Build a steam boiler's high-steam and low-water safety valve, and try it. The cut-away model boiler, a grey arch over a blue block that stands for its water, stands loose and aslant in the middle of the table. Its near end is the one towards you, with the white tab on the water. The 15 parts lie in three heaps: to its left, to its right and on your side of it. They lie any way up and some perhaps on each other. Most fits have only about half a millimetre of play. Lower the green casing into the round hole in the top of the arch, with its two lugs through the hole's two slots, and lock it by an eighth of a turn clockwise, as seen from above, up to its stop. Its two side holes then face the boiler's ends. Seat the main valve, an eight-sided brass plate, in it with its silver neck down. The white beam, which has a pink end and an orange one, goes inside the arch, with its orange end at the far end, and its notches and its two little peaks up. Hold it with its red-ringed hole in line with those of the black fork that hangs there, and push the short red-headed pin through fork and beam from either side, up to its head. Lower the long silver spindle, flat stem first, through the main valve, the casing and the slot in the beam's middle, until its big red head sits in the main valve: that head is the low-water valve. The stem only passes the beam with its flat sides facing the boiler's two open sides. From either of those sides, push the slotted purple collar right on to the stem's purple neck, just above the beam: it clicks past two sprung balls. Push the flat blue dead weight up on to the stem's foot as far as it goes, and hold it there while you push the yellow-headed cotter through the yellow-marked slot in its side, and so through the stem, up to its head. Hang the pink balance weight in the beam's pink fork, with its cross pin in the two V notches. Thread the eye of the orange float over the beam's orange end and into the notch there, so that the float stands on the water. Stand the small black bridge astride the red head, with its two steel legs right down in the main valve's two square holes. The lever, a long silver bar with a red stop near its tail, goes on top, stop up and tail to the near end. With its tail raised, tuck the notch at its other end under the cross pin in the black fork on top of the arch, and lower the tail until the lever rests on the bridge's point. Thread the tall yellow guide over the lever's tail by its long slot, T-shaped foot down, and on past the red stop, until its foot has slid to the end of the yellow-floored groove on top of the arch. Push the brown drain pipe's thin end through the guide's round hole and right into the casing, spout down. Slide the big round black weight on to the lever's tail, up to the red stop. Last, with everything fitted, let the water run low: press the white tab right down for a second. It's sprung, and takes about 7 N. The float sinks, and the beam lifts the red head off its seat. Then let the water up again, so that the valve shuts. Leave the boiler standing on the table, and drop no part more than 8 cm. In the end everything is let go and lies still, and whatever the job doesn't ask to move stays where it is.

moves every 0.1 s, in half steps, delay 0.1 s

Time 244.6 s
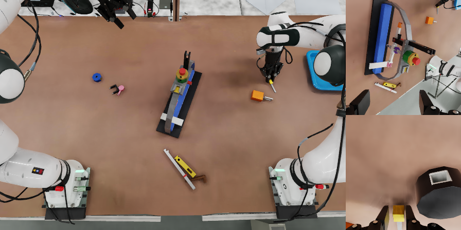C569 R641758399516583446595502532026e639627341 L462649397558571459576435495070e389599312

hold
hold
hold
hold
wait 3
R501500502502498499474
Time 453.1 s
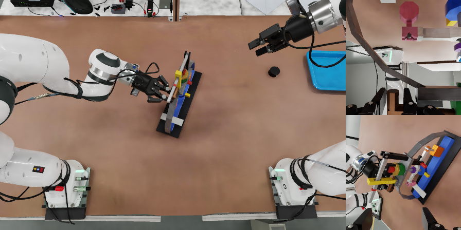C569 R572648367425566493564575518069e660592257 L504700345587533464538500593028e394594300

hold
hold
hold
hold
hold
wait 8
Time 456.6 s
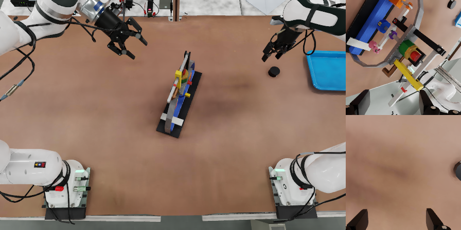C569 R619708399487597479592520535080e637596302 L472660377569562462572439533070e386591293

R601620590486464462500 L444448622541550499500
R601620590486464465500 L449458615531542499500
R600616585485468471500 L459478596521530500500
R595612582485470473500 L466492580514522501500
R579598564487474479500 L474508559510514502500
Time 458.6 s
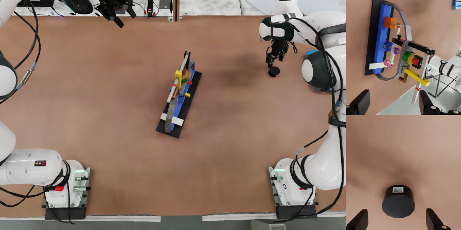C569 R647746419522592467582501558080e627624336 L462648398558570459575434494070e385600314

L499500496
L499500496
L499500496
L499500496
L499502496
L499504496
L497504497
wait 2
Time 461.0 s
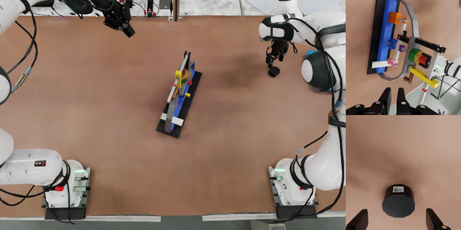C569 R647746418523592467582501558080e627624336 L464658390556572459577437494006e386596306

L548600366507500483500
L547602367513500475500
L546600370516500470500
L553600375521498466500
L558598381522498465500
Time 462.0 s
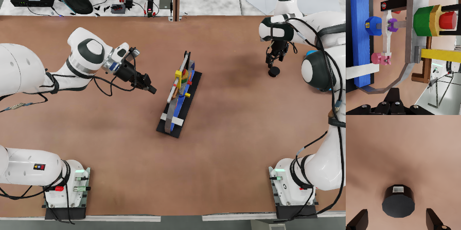C569 R647746418523592467582501558080e627624336 L485697350573562471559421481000e390589282

L563516493501500489500
L549506502498500489500
L539498506498500489500
L536492508498500489500
L536488508499500490500
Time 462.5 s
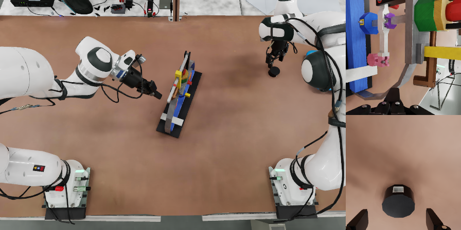C569 R647746418523592467582501558080e627624336 L490702347574562472558421479000e392589284

L536488508499500490500
L536488508499500490500
L532490507498500491500
L524494506498500494500
L515498505
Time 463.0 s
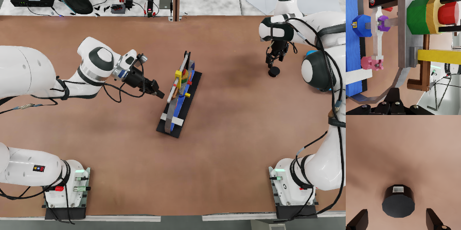C569 R647746418523592467582501558080e627624336 L493701348576559472555419479000e392589285

L505500503
hold
hold
L496498498
L496498498
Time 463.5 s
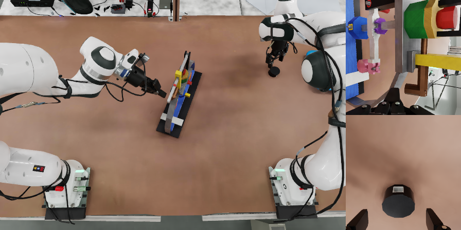C569 R647746418523592467582500558080e627624336 L495701348577558472554418480000e392590287

L496498498
L496498498
L496498498
L496498498
L496498498
L496498498
L496498498
L496498498
L496498498
L497498497
L497500497
L497500497
L497502497
L497502497
hold
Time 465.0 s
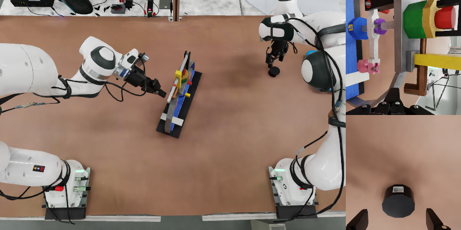C569 R647746418523592467582500558080e627624336 L494701348577558472554419480000e392590287

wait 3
L506498498
L512500495
L516500494
L520500493
L523500493
L526502493
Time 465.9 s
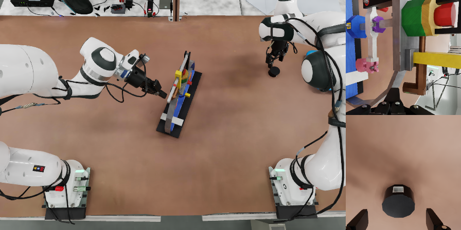C569 R647746418523592467582500558080e627624336 L495701347577558472554418479000e392590286

L527502495
L527502495
L529502496
L530502498
L527502501
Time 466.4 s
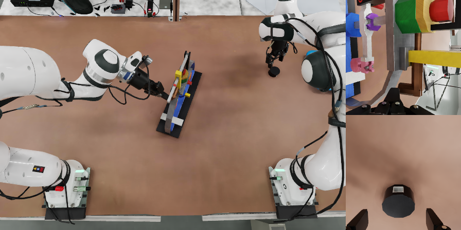C569 R647746418523592467582500558080e627624336 L498701345576558472554419479000e393590286

L521502503
L518500506
L517500507
L517500507
L517500507
L517500507
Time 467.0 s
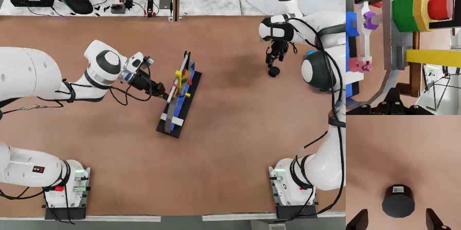C569 R647746418523592467582500558080e627624336 L499701345576559473555419479000e393590286

L514502507
L511506506
L507506505
L503504503
hold
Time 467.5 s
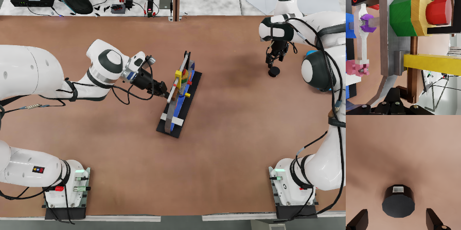C569 R647746418523592467582500558080e627624336 L501701346577558472554419480000e394590288

hold
L496498498
L496498498
L496500498
L496500498
L496500498
L496500498
L496500498
L496500498
L496500498
L496500498
L496500498
L496500498
R502508496 L496500498
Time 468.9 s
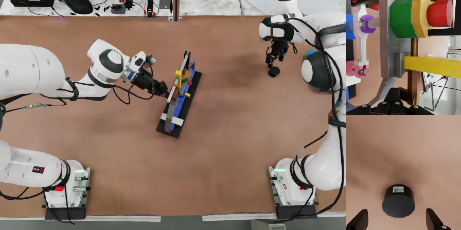C569 R647746418522592467582500558080e627624336 L502701346577558472554418480000e394590289

R505516493 L496500498
R508530488 L496500498
R510538487 L496500498
R511542485 L495500497
R511544488 L495502497
R509542492 L496502498
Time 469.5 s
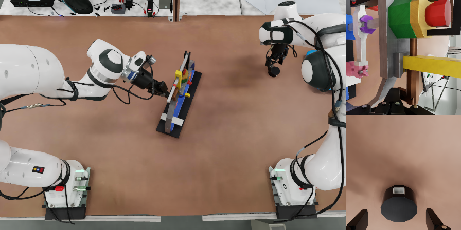C569 R649751416522592468582500558080e627624336 L502701346577558472554418480000e394590288

R509540495
R509538498
R507536499
R507532502
R505528503
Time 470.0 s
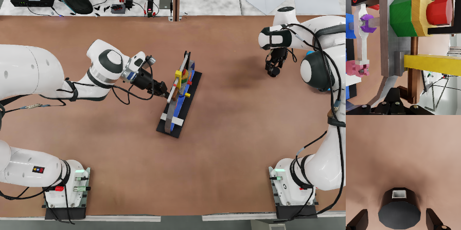C569 R650756413523592468582500558079e627624337 L501701346577558472554419480000e394590288

R504524505
R504520505
R504516507
R504514507
R504514507
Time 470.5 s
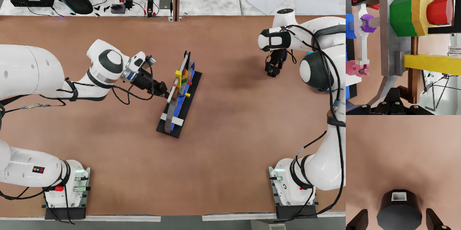C569 R650757413523592468582500558079e627625337 L501701345576558472554419480000e394590288

R504514507
R504514507
R502510509
R501506510
R499500508
R498498507
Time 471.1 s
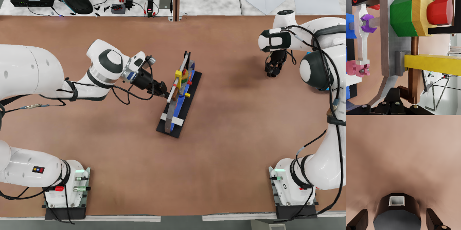C569 R651759413522592467582501557079e628626338 L501701346576558472554419480000e394590288

hold
hold
R502496496
R500498494
R502498496
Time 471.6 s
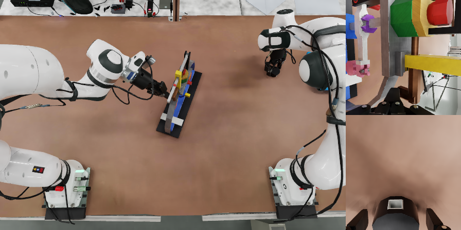C569 R650759414522592468582500557079e628627338 L501701346576558472554419480000e394590288

R502498496
hold
hold
hold
R502498499500500500460
R502498499500500500460
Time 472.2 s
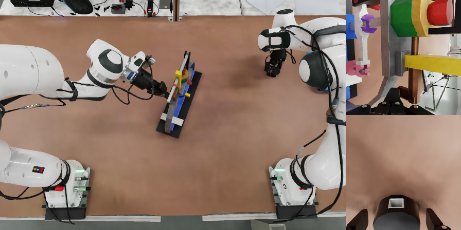C569 R650759414522592467582501557079e628627338 L501701346576558472554419480000e394590288

R502498499500500500460
R502498499500500500460
R502498499500500500460
R502498499500500500460
R502498499500498500460
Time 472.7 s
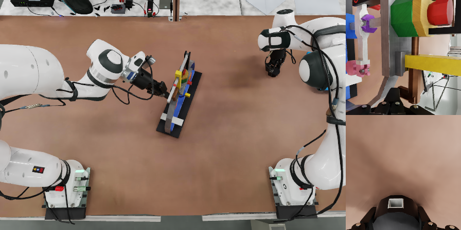C569 R650759414522592467582501557057e628627338 L501701346576558472555419480000e394590288

hold
hold
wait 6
R500484500 L494494502
R500468500 L485488505
R492438491500502503490 L469476511
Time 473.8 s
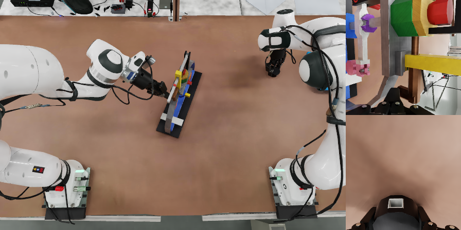C569 R650759414522592467582501558057e628626338 L501701346576558472554419480000e393590288

R484410482500504506490 L456464517
R453396448500506513490 L436446526503502500500
R424394415500510518490 L421436531506504500500
R396404386501514526490 L415422555510514502500
R376412369501516531490 L415412576514520504500
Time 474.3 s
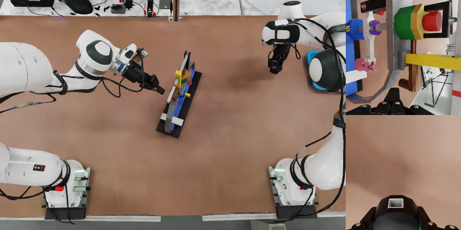C569 R645745410516593467583506556057e630617331 L491694350576558470554419478000e391589285

R371418363500520534490 L423406598515528505500
R374422363499522535490 L434404613515532503500
R376424369500524537490 L444408622514534501540
R379426372499526538490 L452414628511536498540
R377426379499528538490 L459420636506528498540
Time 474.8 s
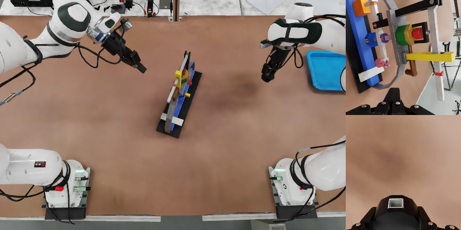C569 R623731388492593465584525548057e634601312 L473676367566566464553425460007e387589287

R375428383498528541490 L461422642503522495540
R373428390498528541490 L463426640500514494540
R372428394498526541490 L465426634499510493533
R371430400498526544490 L473436616499506493521
R370430404498526544490 L481444601499506493509
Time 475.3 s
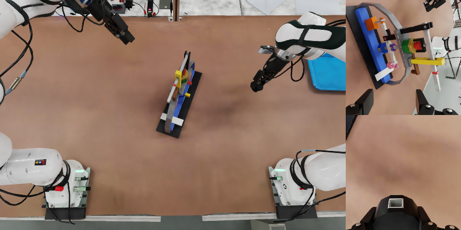C569 R600719368463586465580549535057e640592294 L461660389562567459549427453065e384595304

R369432409499526545490 L495462573500506494500
R367434414498526544490 L504474554500506494500
R366436418498524544490 L514486535500504494500
R365436421498524544490 L517494523500504494500
R365438426498524544490 L519498516500504494500
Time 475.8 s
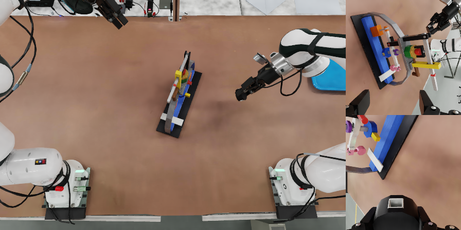C569 R575708351435569469566572522057e644589279 L456654399562567458549426454070e382600314

R365438429497526542490 L519500510500504494500
R363438430496524541490 L519500510502504496500
R365438432494524542490 L519500510502504496500
R362438434494522539490 L521500509502504496500
R361440437494522539490 L518500506
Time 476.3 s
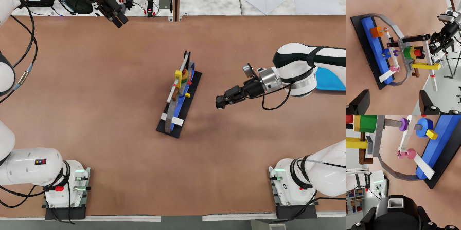C569 R548697338414545477544589512057e646589272 L457654400562566458548426453070e382601315

R363442442494520536490 L514500504
R364444443493518535490 L507500502
R371450448492516531490
R376458454492514528490
R386468463493512522490 L497498497
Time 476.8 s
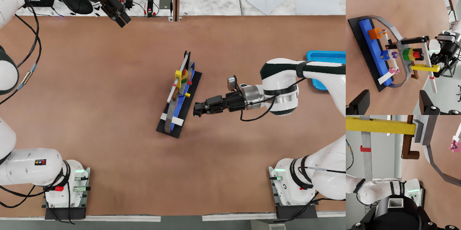C569 R523686325403521486520598505057e644589270 L459654401562566457547425453070e383603317

R390472473493510519490 L497498497
R391472478492508518490 L497498497
R390472479492508518490 L497498497
R384470476493508517490 L497498497
R376470472493508517490
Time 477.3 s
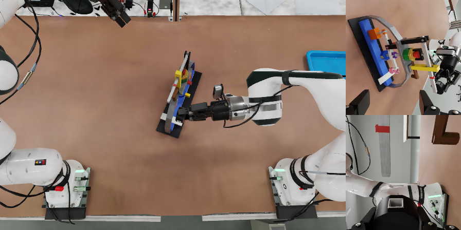C569 R507679318401508491508600502057e639589273 L459654401562566457546425452070e383603317

R400476494493506514490
R425484520494504511490
R457494539495504507490
R477498546495506504490
R486500539495504504490
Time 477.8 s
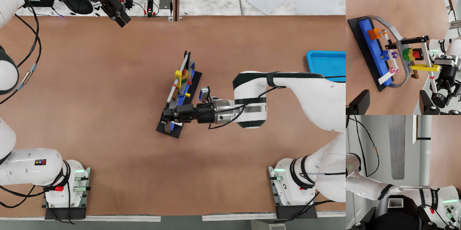C569 R494675317400501493501600501057e632590277 L459654401562566457546425452070e383603317

R488500526
R487498516
R486500512
R487500509
R487500509 L500502497
R488502510
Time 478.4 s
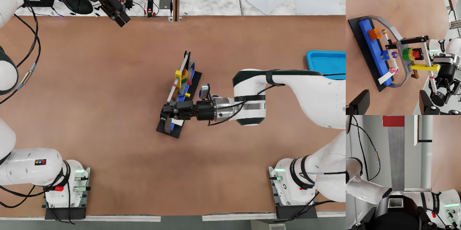C569 R494675319400500494500600500057e630590278 L459654401562566457546425452070e383602317

R491502508
R494502505
hold
hold
R503498497
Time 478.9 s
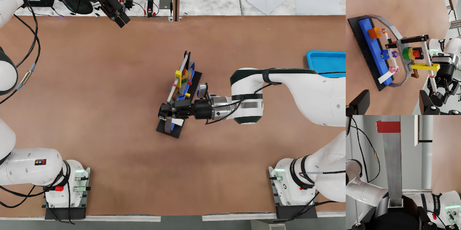C569 R492675321400499494499600500057e629591280 L458654401562566457546425452070e383602317

R503496497
R503496497
R503496497
R503496497
R503496497
R503496497
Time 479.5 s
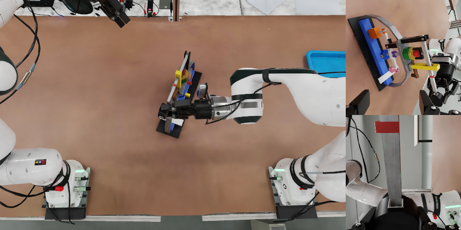C569 R492675321400499494499600499057e629591280 L458654401562566457546425452070e383602317

R503496497
R503496497
R503496497
R503496497
R503498497
R503498497
hold
R503502497
R503502497
R503502497
R503502497
R504504502
R507504508
R508504512
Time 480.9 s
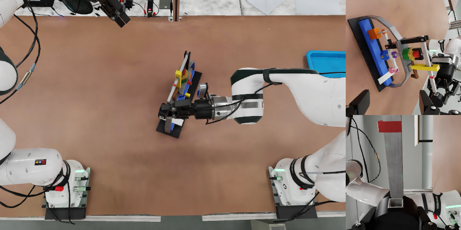C569 R493675321400499494499600499057e629591279 L459654401562566458546425452070e383602317

R509504516
R508502512
R505502509
R504500505
hold
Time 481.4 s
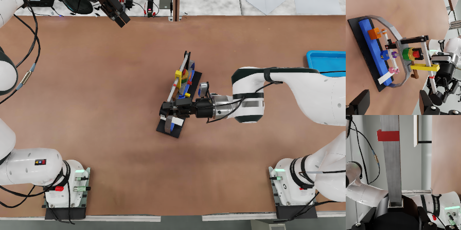C569 R493675322400500495500600499057e629591280 L459654401562566458546425452070e383602317

hold
hold
hold
hold
hold
hold
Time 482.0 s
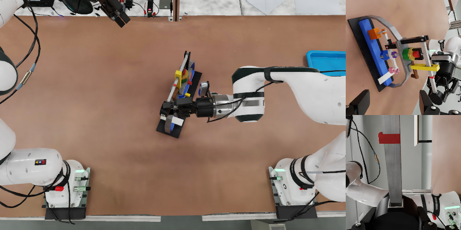C569 R494675323400499494499600499057e629591280 L459654401562566458546425452070e383602317

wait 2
R500502506
R499502511
R499502511
R498502510
R498502507
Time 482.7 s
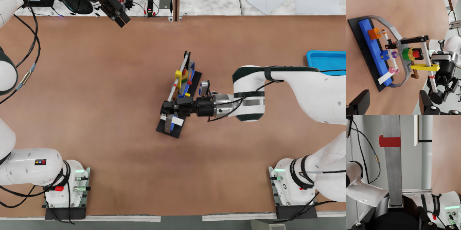C569 R494675323400499494499600499057e629591280 L459654401562566458546425452070e383602317

R497502505
R495502504
R495502504
R494502502
R494502502
R497502508
R499502514500502500490
R500502518
R501502523500504500490
R500502518
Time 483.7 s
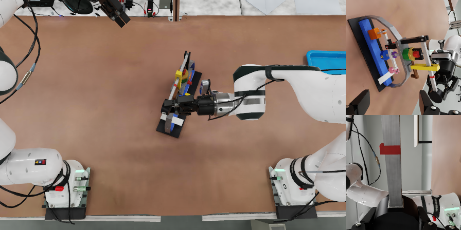C569 R495675325400499495499600499057e629591280 L459654401562566458546425452070e383602317

R500502518
R500502518
R499502517
R499502517
R501504523
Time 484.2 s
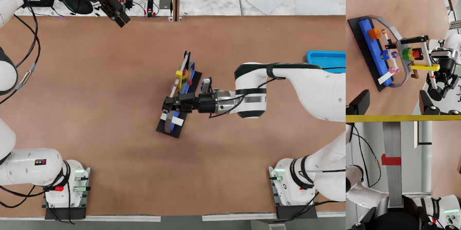C569 R496675328400499496499600499057e630591281 L459654401562566458546425452070e383602317

R500504524
R501504528
R502504533
R502504530
R502504533
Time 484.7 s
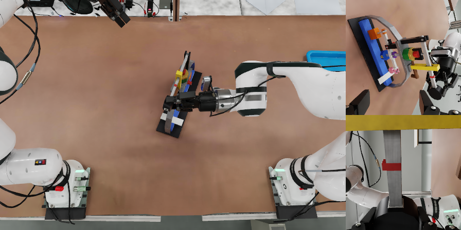C569 R497675329400499495499600499057e629591281 L459654401562566458546425452070e383602317

R504504536
R504504536
R506502537
R506502540
R504502539
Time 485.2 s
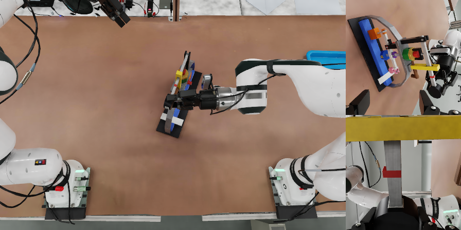C569 R497675331400499494499600499057e629591282 L459654401562566458546425452070e383602317

R507502542
R507504542
R506504540
R505504543
R507504544
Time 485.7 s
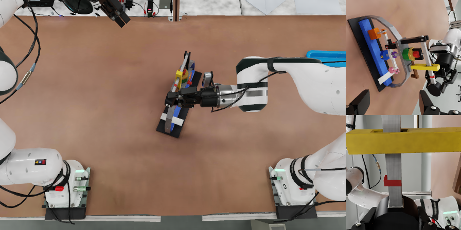C569 R498675333400499494499600499057e629591283 L459654401562566458546425452070e383602317

R506504540
R504502536
R503502531
R501502526
R500502521
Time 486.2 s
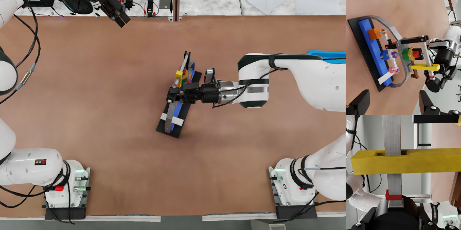C569 R500675338400499495499600499057e629591284 L459654401562566458546425452070e383602317

R497502515
R498502513
R496502511
R496502511
R496502511
R497502505
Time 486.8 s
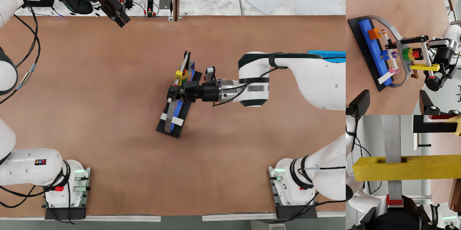C569 R500675340400499496499600499057e629591284 L459654401562566458546425452070e383602317

R498502504
R500502503
hold
hold
R501502502500500500529
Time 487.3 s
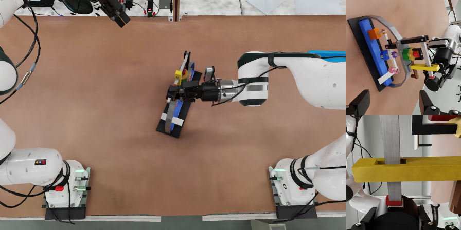C569 R500675340400499496499600499057e628592285 L459654401562566458546425452070e383602317

R502502499500500500529
R502502499500500500529
R499502496500500500522
R506506489500498500510
R515506487
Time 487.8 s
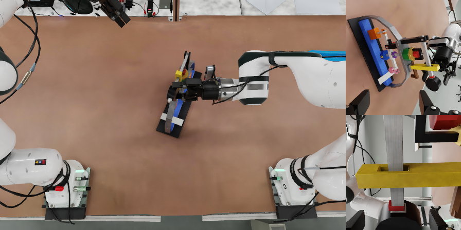C569 R500675342400499497499600499086e628592285 L459654401562566458546425452070e383602317

R525508486
R535510483
R541510478
R544508475
R557506472496496495500
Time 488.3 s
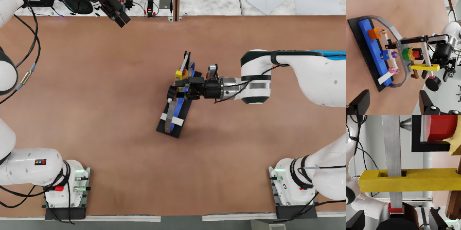C569 R503676343400498497498600499086e629592285 L459654401562566457546425452070e383602317

R569502470493496492500
R583510465483498486500
R594516459477498483500
R599542449462500472500
R599564441453500464500
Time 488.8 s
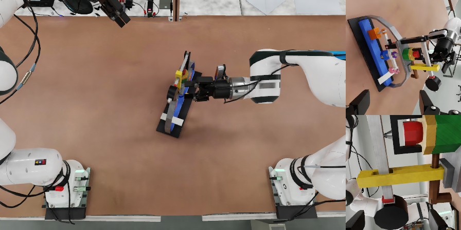C569 R513679344400504496505599489086e633590283 L459654401562566457546425452070e383602317

R588580437443504459500
R579588435440508454500
R561592439438512453460
R547594441440514452460
R525596444440516452460
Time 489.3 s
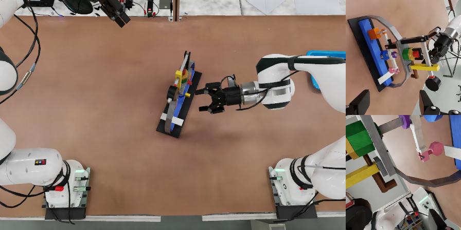C569 R527695339404528495527584452077e638589278 L459654401562566457546425452070e383602317

R510598447440518449460
R488602455441522447460
R468606469443526446460
R446608480447530448471
R433612489449532447486
